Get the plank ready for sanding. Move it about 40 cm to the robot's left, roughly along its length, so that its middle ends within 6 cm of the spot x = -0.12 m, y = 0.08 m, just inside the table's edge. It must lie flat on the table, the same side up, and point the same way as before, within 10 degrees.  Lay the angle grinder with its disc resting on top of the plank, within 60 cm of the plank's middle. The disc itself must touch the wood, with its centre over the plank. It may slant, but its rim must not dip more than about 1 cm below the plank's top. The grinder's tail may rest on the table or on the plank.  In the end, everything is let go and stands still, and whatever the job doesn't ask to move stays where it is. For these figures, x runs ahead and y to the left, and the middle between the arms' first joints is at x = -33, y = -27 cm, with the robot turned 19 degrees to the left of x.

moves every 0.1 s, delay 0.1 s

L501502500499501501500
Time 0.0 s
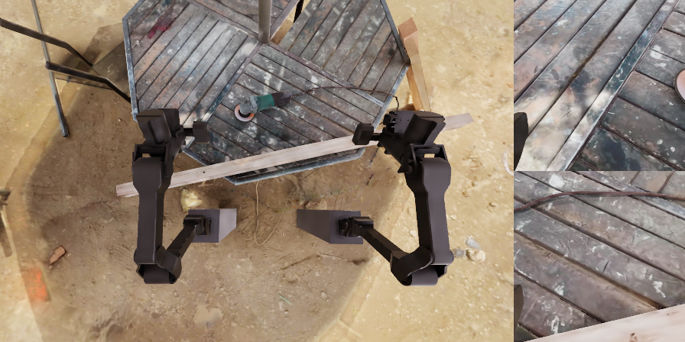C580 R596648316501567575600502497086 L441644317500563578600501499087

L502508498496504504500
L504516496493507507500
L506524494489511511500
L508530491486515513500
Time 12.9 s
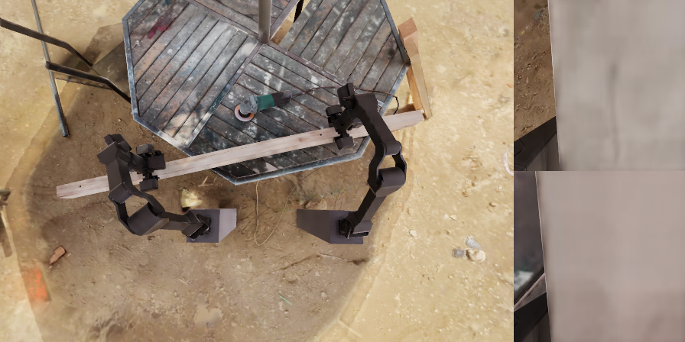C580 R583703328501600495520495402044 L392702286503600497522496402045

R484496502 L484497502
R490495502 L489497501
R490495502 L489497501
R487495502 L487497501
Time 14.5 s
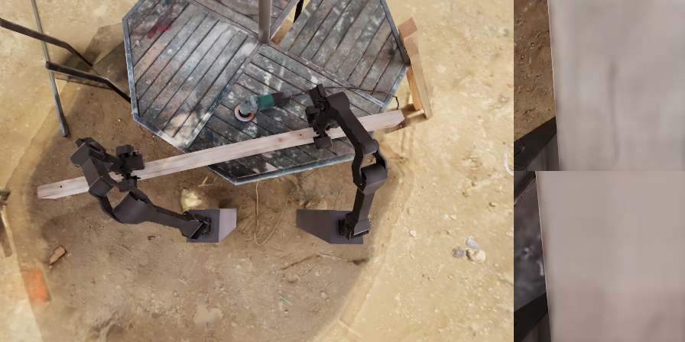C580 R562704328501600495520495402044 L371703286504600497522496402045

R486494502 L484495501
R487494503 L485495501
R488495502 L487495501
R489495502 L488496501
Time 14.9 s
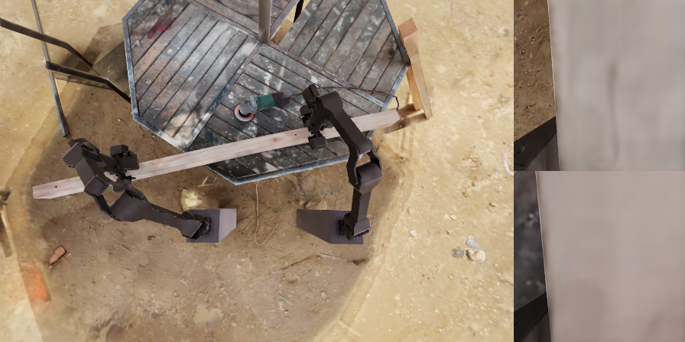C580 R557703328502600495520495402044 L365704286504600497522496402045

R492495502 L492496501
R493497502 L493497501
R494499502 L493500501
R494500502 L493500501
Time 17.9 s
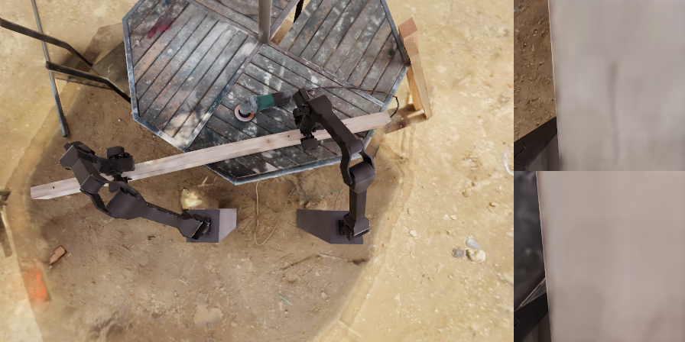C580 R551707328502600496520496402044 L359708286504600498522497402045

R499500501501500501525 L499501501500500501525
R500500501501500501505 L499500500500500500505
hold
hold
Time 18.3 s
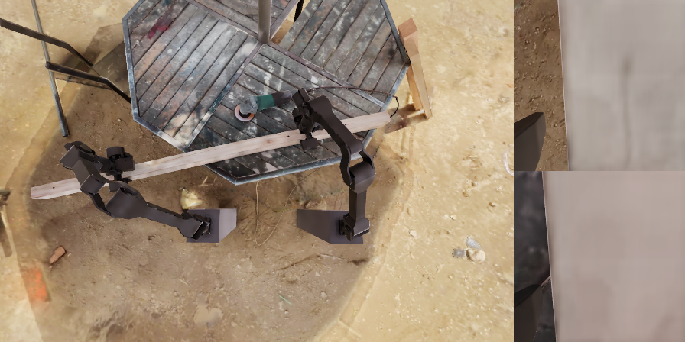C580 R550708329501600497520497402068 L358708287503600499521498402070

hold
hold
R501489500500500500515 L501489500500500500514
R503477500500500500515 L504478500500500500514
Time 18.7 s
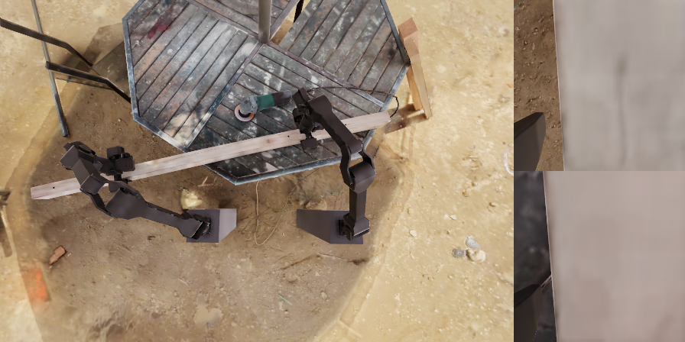C580 R550707329501600497520497402073 L358708287503600499522498402074

R505468501500500500506 L504467501500500501506
R506464502 L505463502
R513462500507500500500 L512462506506501500500
R519463497513500499500 L519462509512501499500
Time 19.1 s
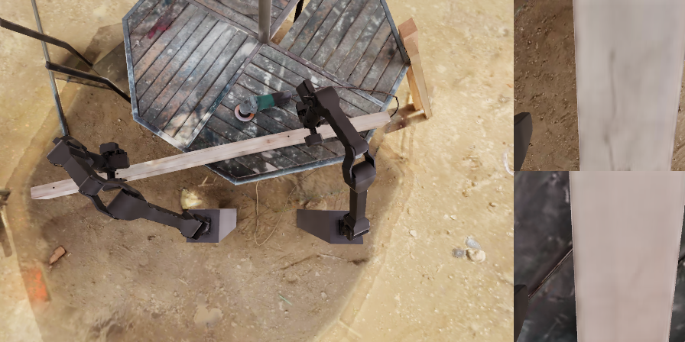C580 R552694329501600498520498402082 L361696287503600499521498402083

R531465494516500499500 L532463516515501499500
R541466491517500499500 L541464520514501499500
R545467489516500499500 L545466522514501500500
R544466490516500498500 L544466521514501499500
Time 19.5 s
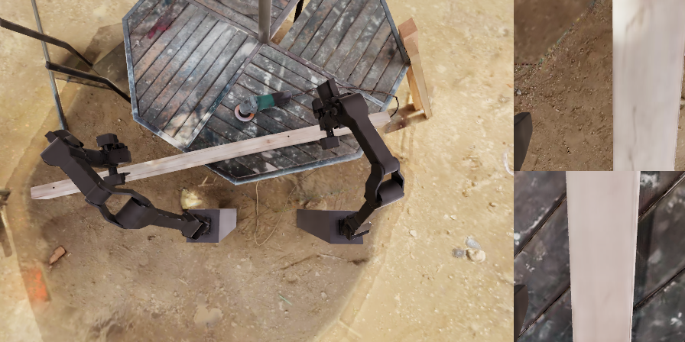C580 R567678326502598522520521404082 L376679295504598520519518404083

R544466489516500498500 L544466521515501499500
R545466489517500499500 L545465521515501499500
R545467489516500499500 L545466521514501500500
R544466489516500499500 L544465520514501500500
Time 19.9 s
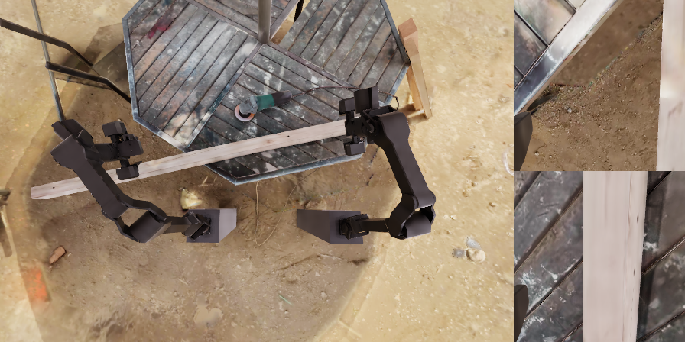C580 R583666322504591541521539410082 L391667302505593536519535408083

R542467490516500499500 L542466520514501499500
R541469490516500499500 L541468519514501499500
R532476493516499498500 L533475515514502499500
R523482495516500499500 L524481512515502499500
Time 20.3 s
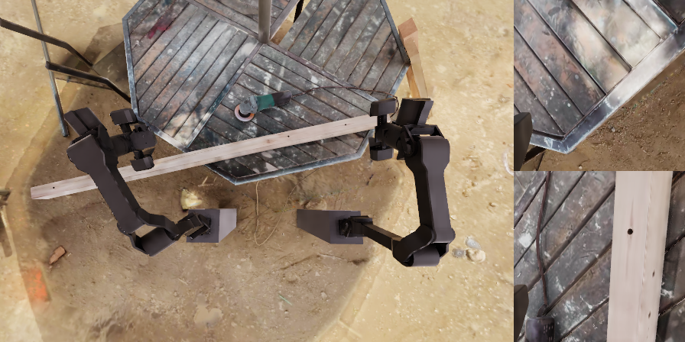C580 R599653318505580560522558421082 L407654310506585553518551416083

R511491497510500500500 L511491506509501499500
R504497499504500500500 L504496502503500500500
hold
hold
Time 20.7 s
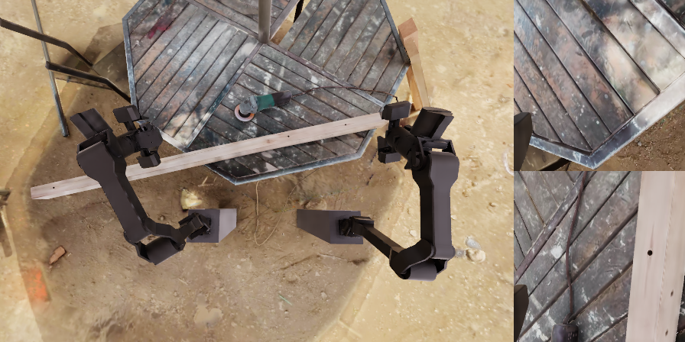C580 R603649317505572569522567429082 L412651312508579561518560422083

hold
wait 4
L501501503
L505502511499500500500
L510505522498500500500
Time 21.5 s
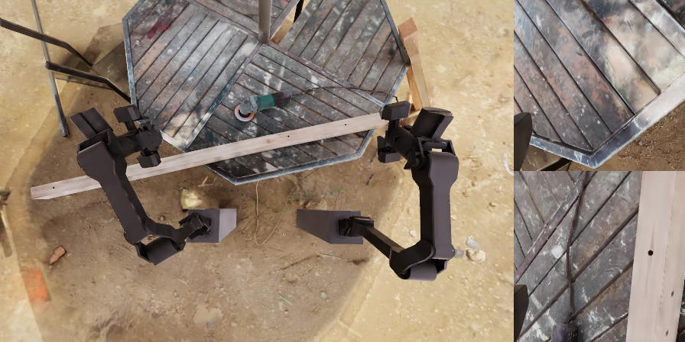C580 R603649317505572569522567429082 L412651313507579561517560422083

L518508533497500499500
L527512542496500499500
L538516549496500500500
L549518554497500501500
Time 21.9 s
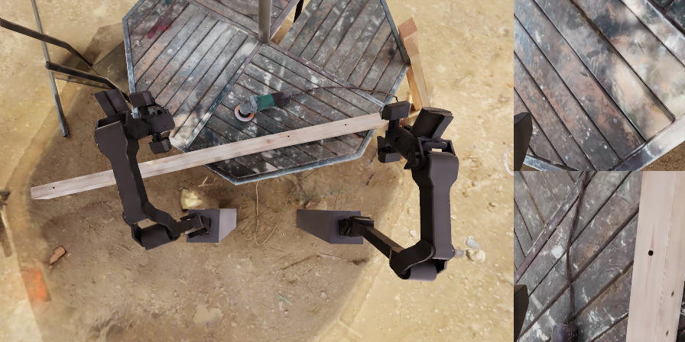C580 R603649317505572569522567429082 L421655327508582557517556419083

L561522555497500501500
L573525552
L583527546
L592529538501499501500
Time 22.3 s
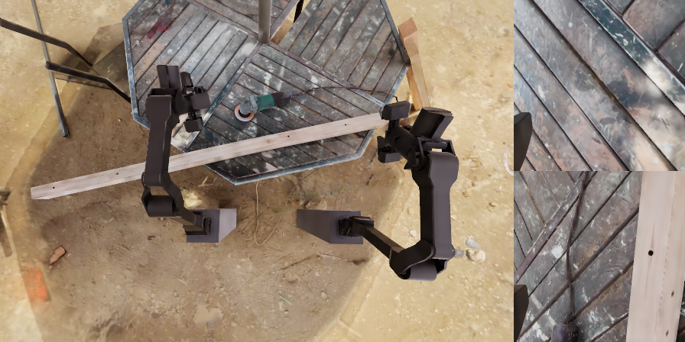C580 R603649317505572569522567429082 L447665348506584554516553417083

L595529529502499501500
L596530518503500501500
L589527509504500500500
L580526501504499499500
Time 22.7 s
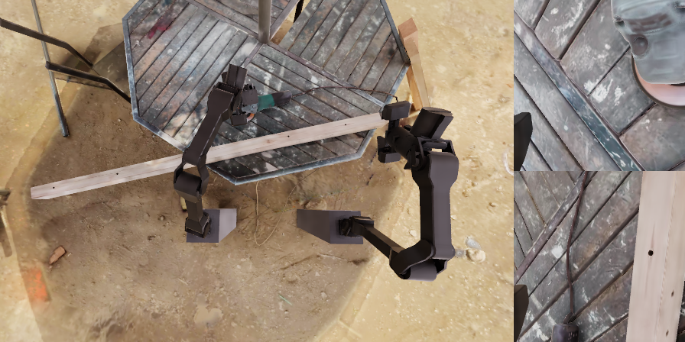C580 R603649317505572569522567429082 L485677357505582557514555418083

L567522496504499499500
L550517494503500499500
L530510496
L512504498
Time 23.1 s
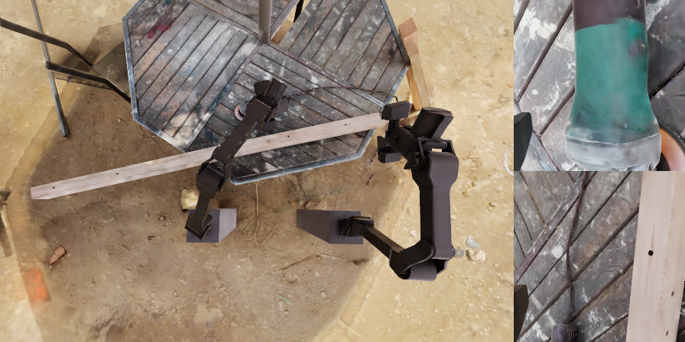C580 R603649317505572569522567429082 L510685355505580560515559421083

hold
hold
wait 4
L498505504
L497508508499499499500
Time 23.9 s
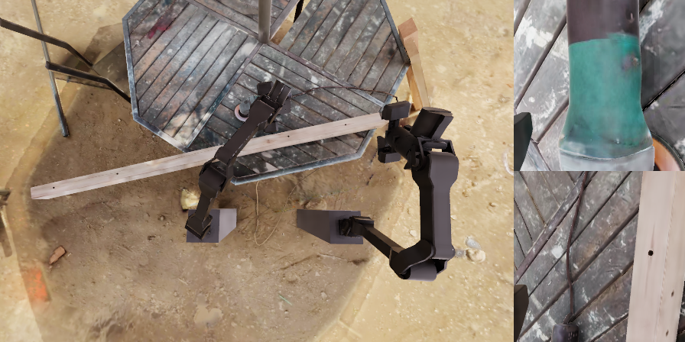C580 R603649317505572569522567429082 L511686355505579561515559421083

L496510510
L497511510
L499508507499499500500
L499508507
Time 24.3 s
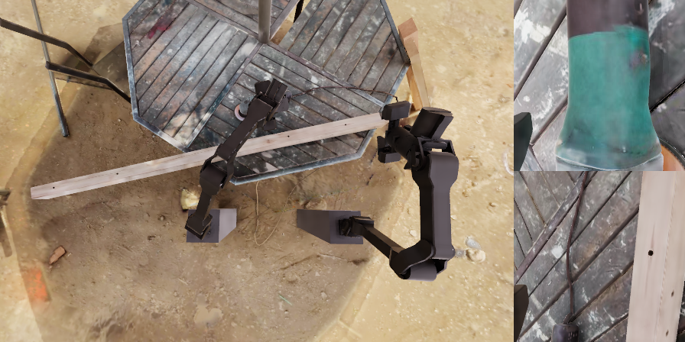C580 R603649317505572569522567429082 L510690359504580560517558420083

L499509508
L498511510499499499500
L497512510
L499507507
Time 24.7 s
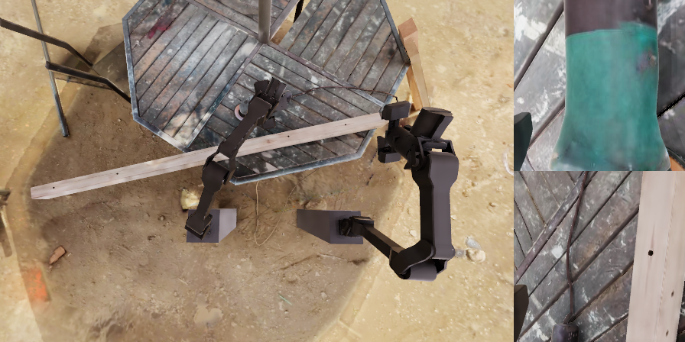C580 R603649317505572569522567429082 L509694363504581559518557420083

L500508506
L500508507
L500509507
L500509506
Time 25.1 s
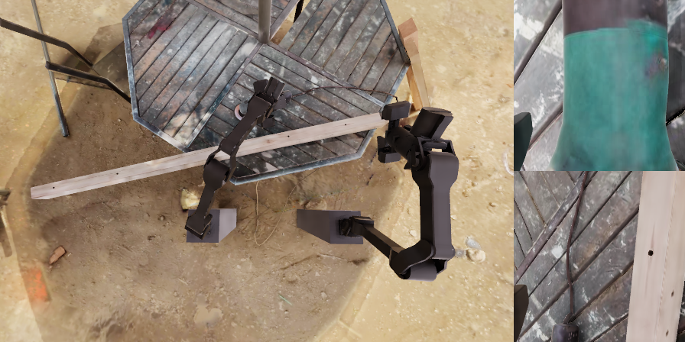C580 R603649317505572569522567429082 L508697365504581559519557420083

L501508505
L500506505
L500505504
L500504504
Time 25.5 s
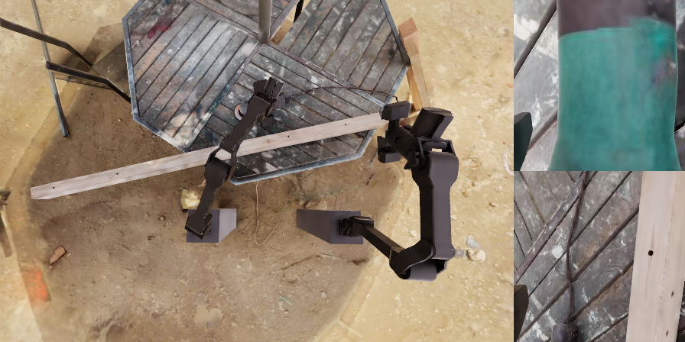C580 R603649317505572569522567429082 L508700367504581559519557420083

L500505504
L500504503
L500504503
L500503503
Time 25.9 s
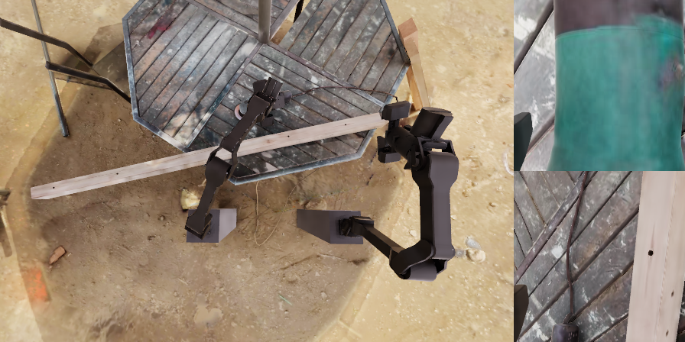C580 R603649317505572569522567429082 L508702368504581559519557420083

L501504503
L501505502
L500504503
L500504503
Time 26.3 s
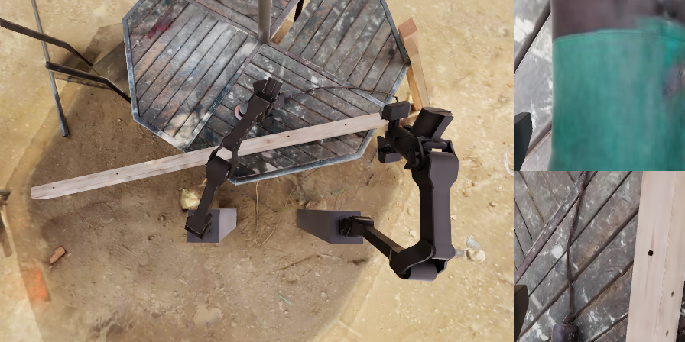C580 R603649317505572569522567429082 L508703369504581559519557420083

L501504503
L501504503
L500504503
L500504502
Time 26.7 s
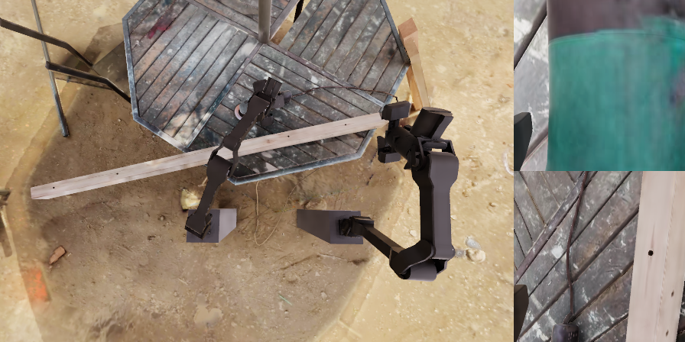C580 R603649317505572569522567429082 L508705370504581559519557420083

L501502502
L501502501499500500460
L501500500500500500460
L500499500500500500460
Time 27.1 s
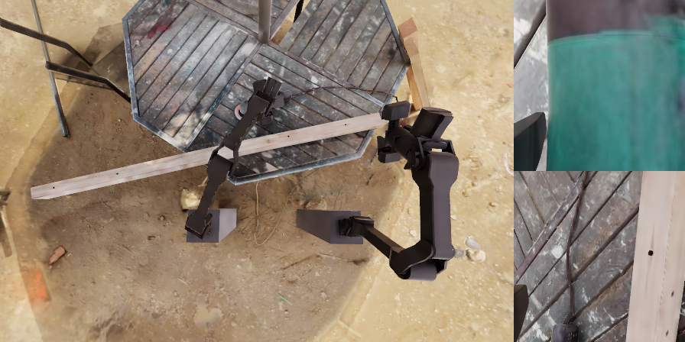C580 R603649317505572569522567429082 L508706371504581559519557420064

L500500500500500500460
L501501500500500500460
L501500500500500500460
hold
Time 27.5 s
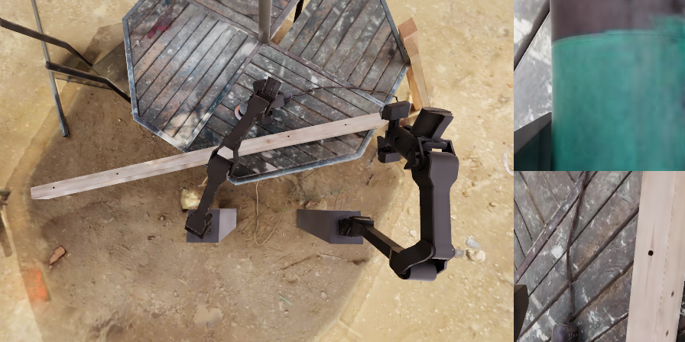C580 R603649317505572569522567429082 L508706371504581559518557420057

hold
hold
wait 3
L500493498
L499488497
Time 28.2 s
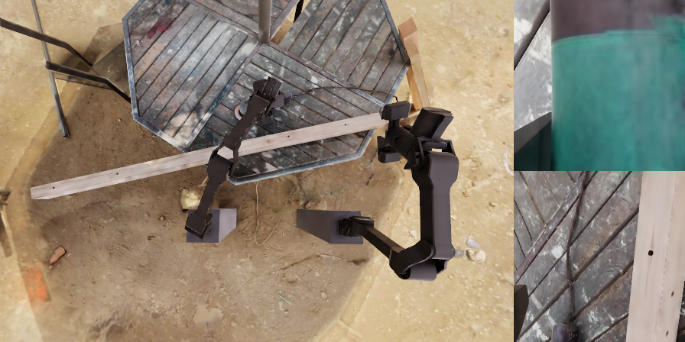C580 R603649317505572569522567429082 L508706371504581558519557420057

L499475489
L498461483
L498450475
L498442473503500498490
